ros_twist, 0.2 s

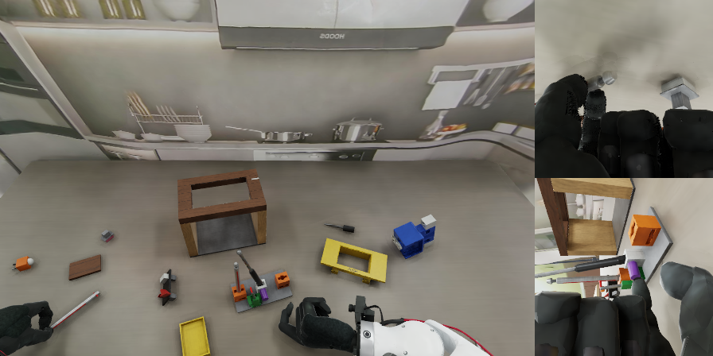R 379 -73 34, 70 28 -65, 6 -94 -33, 19, tips -17 -135 176, -17 -166 176, -15 -132 119, 0 -126 108, 13 -127 98. L 333 441 31, 38 -52 -76, 66 73 -17, 4, tips -2 147 183, -3 160 174, -9 142 118, 2 139 106, 16 129 87. Camera 96 -6 694, 72 1 -69, 3 -100 1

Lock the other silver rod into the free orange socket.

right_twist: {linear: {x: 0.000, y: 0.000, z: 0.000}, angular: {x: 0.00, y: 0.00, z: 0.00}}
right_gripper: {position: 0.019}
right_thumb: {thumb_x: 0.000, thumb_y: 0.000, thumb_z: 0.000}
right_index: {index_x: 0.000, index_y: 0.000, index_z: 0.000}
right_middle: {middle_x: 0.000, middle_y: 0.000, middle_z: 0.000}
right_ring: {ring_x: 0.000, ring_y: 0.000, ring_z: 0.000}
right_little: {little_x: 0.000, little_y: 0.000, little_z: 0.000}
left_twist: {linear: {x: -0.002, y: 0.002, z: 0.002}, angular: {x: 0.00, y: 0.00, z: 0.00}}
left_gripper: {position: 0.000}
left_thumb: {thumb_x: 0.000, thumb_y: 0.000, thumb_z: 0.000}
left_index: {index_x: 0.000, index_y: 0.000, index_z: 0.000}
left_middle: {middle_x: 0.000, middle_y: 0.000, middle_z: 0.000}
left_ring: {ring_x: 0.000, ring_y: 0.000, ring_z: 0.000}
left_little: {little_x: 0.000, little_y: 0.000, little_z: 0.000}
